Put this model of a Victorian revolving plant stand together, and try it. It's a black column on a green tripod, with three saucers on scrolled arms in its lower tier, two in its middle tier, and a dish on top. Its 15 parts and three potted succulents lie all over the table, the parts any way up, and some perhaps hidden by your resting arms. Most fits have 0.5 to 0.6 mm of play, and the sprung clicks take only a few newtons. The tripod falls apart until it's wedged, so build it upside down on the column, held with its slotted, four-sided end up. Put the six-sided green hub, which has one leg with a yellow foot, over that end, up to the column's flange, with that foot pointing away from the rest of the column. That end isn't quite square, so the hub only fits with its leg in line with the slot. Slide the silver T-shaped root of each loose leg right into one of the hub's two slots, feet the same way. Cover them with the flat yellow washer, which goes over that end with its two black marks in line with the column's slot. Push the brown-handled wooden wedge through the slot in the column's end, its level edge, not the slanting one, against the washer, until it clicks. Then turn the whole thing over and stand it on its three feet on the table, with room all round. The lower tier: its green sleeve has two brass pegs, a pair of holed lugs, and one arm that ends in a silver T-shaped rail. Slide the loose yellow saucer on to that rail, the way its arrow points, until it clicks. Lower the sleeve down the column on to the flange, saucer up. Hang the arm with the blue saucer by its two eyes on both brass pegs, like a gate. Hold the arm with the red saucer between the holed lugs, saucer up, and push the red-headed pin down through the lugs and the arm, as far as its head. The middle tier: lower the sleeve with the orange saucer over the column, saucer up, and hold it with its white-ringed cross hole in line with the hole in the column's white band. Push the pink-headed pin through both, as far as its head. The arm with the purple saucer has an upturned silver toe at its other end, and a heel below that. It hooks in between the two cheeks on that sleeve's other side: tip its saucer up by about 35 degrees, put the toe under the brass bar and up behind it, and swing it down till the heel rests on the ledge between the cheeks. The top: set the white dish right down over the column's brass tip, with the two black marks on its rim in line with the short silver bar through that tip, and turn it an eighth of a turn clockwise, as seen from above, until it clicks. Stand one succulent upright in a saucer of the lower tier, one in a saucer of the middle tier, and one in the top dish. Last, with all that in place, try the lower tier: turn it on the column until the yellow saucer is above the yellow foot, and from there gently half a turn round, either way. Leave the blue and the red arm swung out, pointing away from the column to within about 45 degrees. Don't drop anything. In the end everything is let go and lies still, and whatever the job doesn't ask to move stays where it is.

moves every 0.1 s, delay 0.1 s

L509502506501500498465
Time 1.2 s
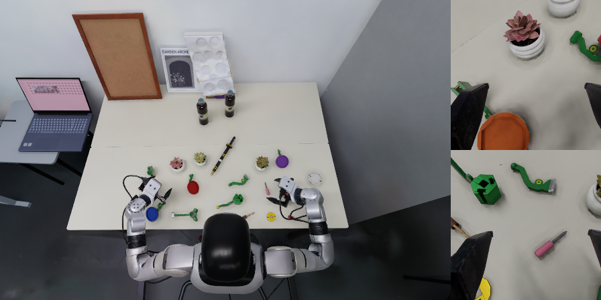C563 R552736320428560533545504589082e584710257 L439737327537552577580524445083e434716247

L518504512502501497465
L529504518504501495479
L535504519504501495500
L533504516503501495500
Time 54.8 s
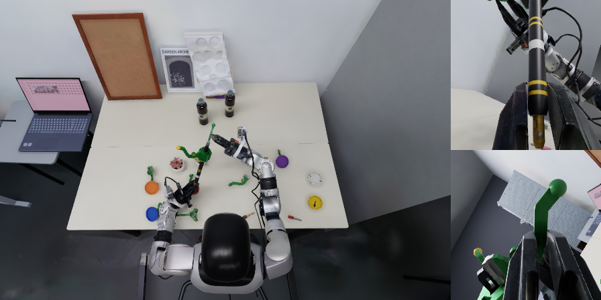C563 R489682353413470539493585551010e545708295 L477713320568445549538469413015e445728251

R502501495499506497491
R502500494498507496491
R499498497500503499491
R497496499501499501491
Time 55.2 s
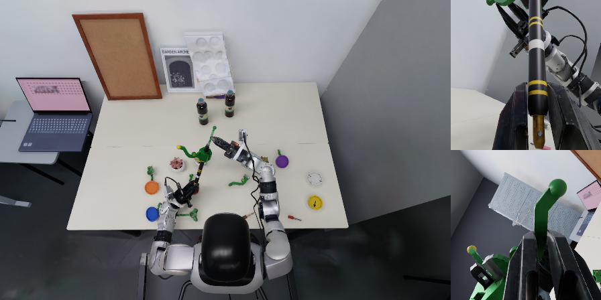C563 R490684352414474545500587550010e545710294 L477713320568445548538470413015e445728251

R494499501502494503491
R492501502502492503491
R495503502501496501491
R498508502499500498491
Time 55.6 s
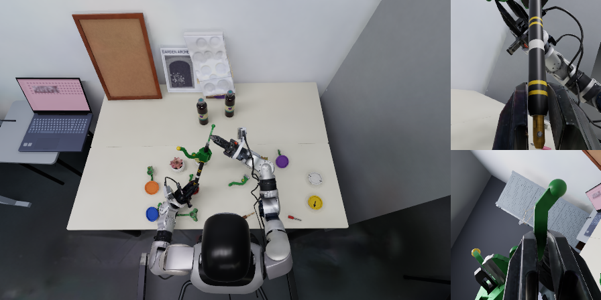C563 R489682353413470539494586551010e545709295 L477713320568445549538470413015e445728251

R502506500499505497491
R505506499498507495491
R504501498498506497491
R501498498500501500491
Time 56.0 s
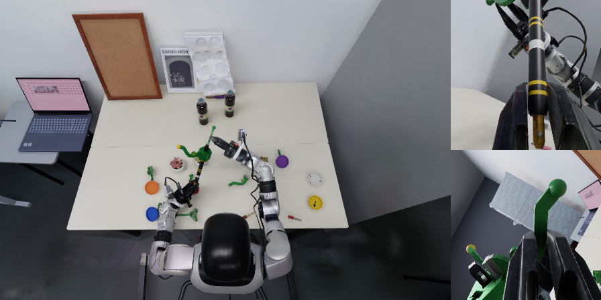C563 R489685353414475544500587550010e544710294 L477713320568445549538469413015e445728251

R496499498501497502491
R496502498501497502491
R496506498
R497507497
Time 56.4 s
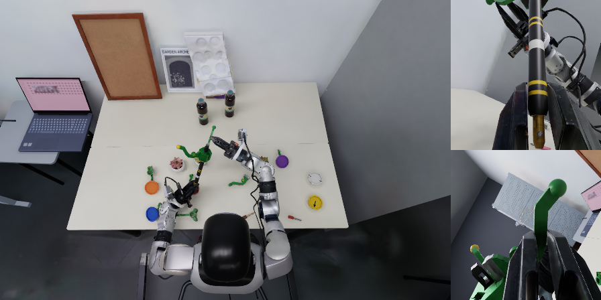C563 R489684352414471542496586551010e544711293 L477713320568445549538470413015e445728251

R496509496
R496508496
R496508497
R496509496
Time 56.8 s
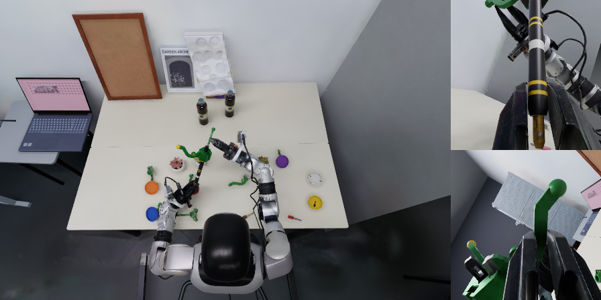C563 R488686351414472542496586551010e544712292 L477713320568445549538470413015e445728251

R496509496
R497507497
R497506497
R497505498
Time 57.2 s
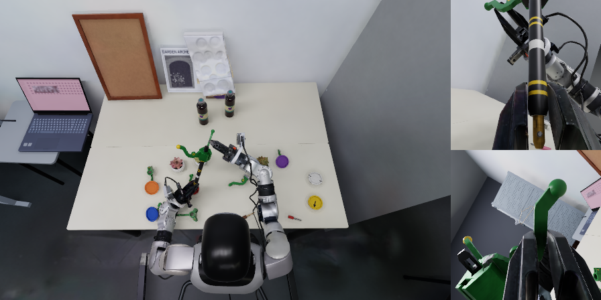C563 R488688350414472542496586551010e544714292 L477713320568445549538469413015e445728251

R498504498
R498504498
R498503499
R498503499
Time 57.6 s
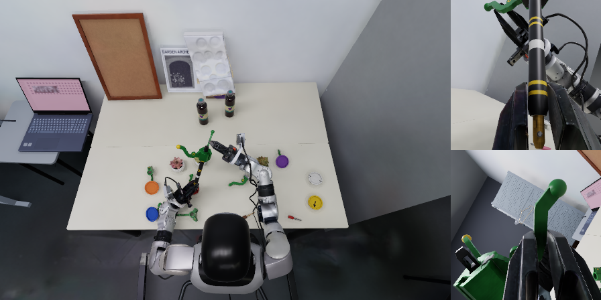C563 R488688350414471542496586551010e544714291 L477713320568445549538469413015e445728251

R498503499
R498503499
R499502499
R499502499
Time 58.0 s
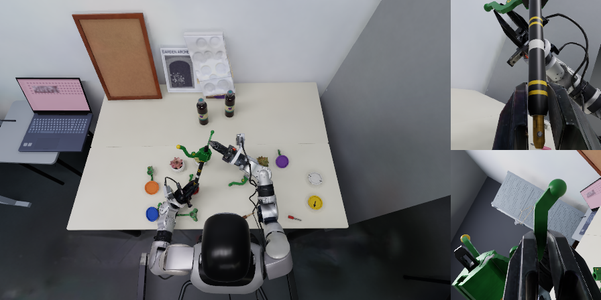C563 R488689350414471542497586551010e544714291 L477713320568445549538469413015e445728251

R499502499
R499502499
R499502500
hold
R500500500500499500514
R500499500500500500507
hold
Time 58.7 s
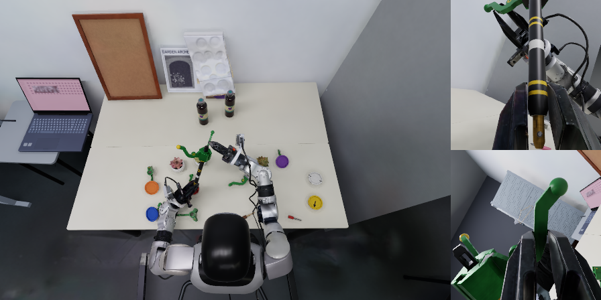C563 R487690349413473541497586551018e544714291 L477713320568445549538469413015e445728251

R503496503
R513492498
R524489494
R524494487502499499500
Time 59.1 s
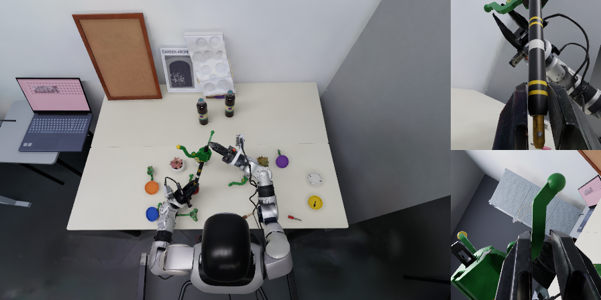C563 R489690349413474542498586550017e545715291 L477713320568445549538469413015e445728251

R518504484503497496500
R502517483505495491506
R490525483507494488506
R485524487506494488500
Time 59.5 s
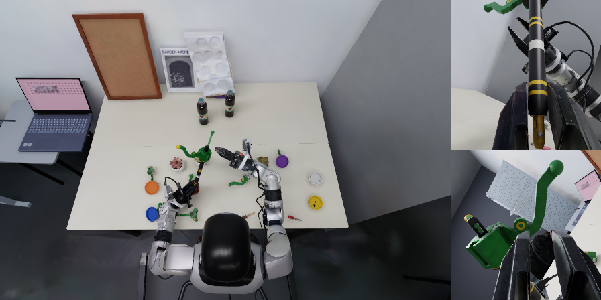C563 R492694343409480536503584554021e549717289 L477713320568445549538469413015e445728251

R486517491508494487500
R486511493510494486500
R487513492511493483500
R489517491510493483500
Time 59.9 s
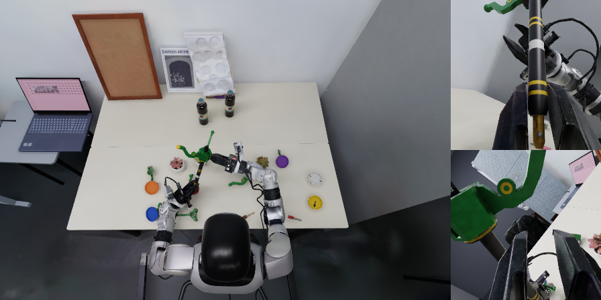C563 R486700339404493527512576563022e550715290 L477713320568445549538469413015e445728251

R493520491510493482500
R496522492509493482500
R502523495509493481500
R505524496509493481500
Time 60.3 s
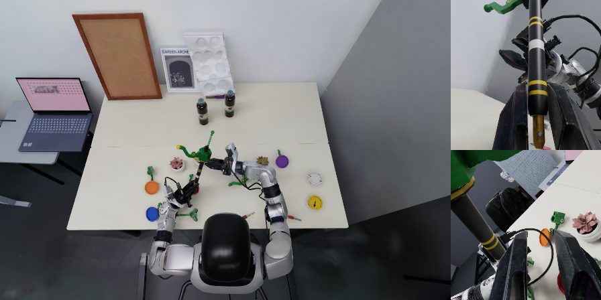C563 R484708335402513517522565573022e552711292 L477713320568445549538469413015e445728251

R512525498509493481500
R516525499508493482500
R519524500508493482500
R519524500508493481500
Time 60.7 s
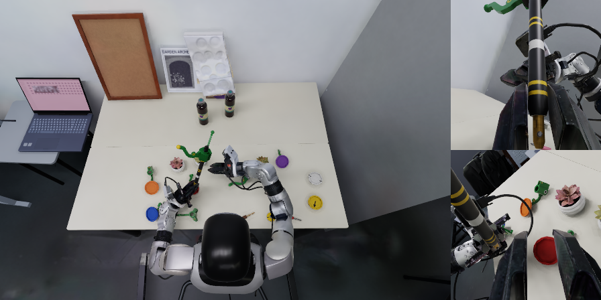C563 R488716334406533510527554580022e556707294 L477713320568445549538469413015e445728251

R521523502508494481500
R521522501508494481500
R522520501508493482500
R522520501508493482500
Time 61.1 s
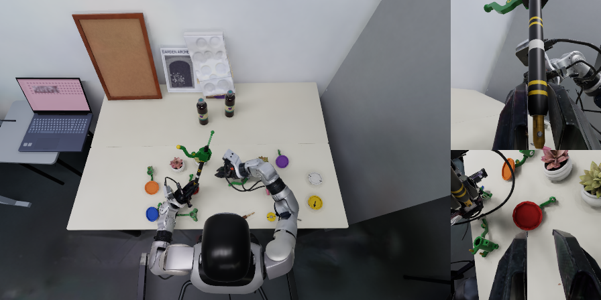C563 R496726332417556504530539587022e559702295 L477713320568445549538469413015e445728251

R523519503508493482500
R524518504509493482500
R525518505509492481500
R525517505509492482500
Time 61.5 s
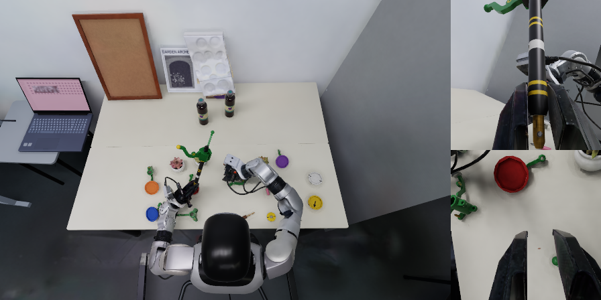C563 R504734331433574500528526592022e561698296 L477713320568445549538469413015e445728251

R526516506508492482500
R527516506508493482500
R525514507508493483500
R522511507507494485500
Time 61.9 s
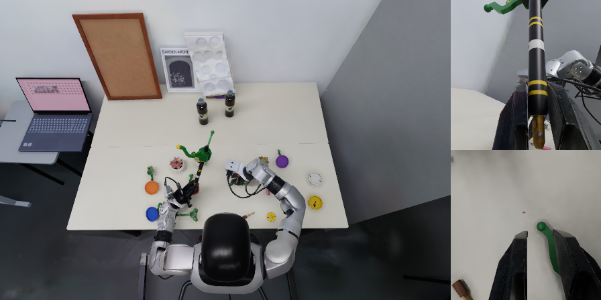C563 R513742330452588498522514597022e561695296 L477713320568445549538469413015e445728251

R518507508506495488500
R512502508505498493500
R510500508505498495500
R509499508505498496500
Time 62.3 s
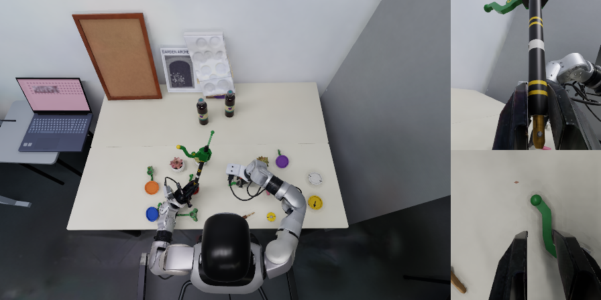C563 R518745330463593498517508598022e561693296 L477713320568445549538469413015e445728251

R509499509505498496500
R508499509505499496500
R508498509504499496500
R508498509504499496500
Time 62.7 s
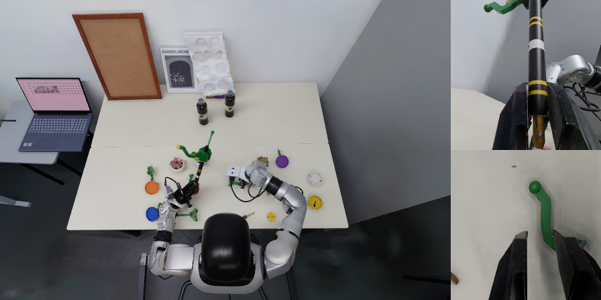C563 R521747330470595499514505599022e562693296 L477713320568445549538469413015e445728251

R508498509504499496500
R506497509504500498500
R503495509504501500500
R501493508503502501500
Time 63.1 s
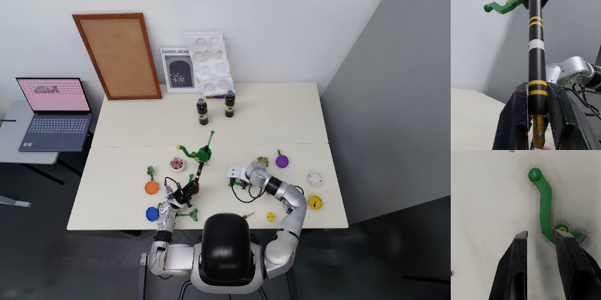C563 R522748330474597499511504599022e561692297 L477713320568445549538469413015e445728251

R501493508503502502500
R501494508503502502500
R500493508503502502500
R499495507
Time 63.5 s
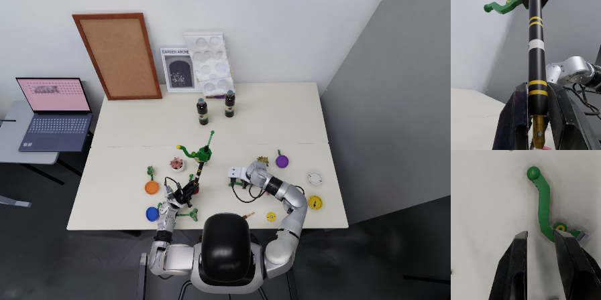C563 R523748330473596500512503599022e562692296 L477713320568445549538469413015e445728251

R500497505
R501498504
R500499502
hold
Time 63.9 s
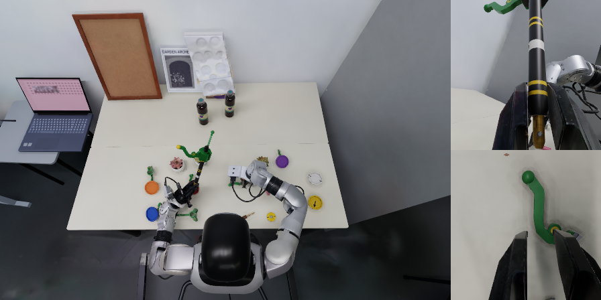C563 R522747331473596502512502599022e562692297 L477713320568445549538469413015e445728251

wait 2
R498505501
R496511501
R495516501
R496518499
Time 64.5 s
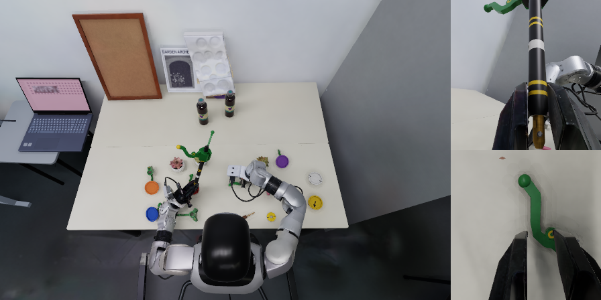C563 R521749332472596503512501599022e561694297 L477713320568445549538469413015e445728251

R498517500
R498515499
R498513499
R498512498
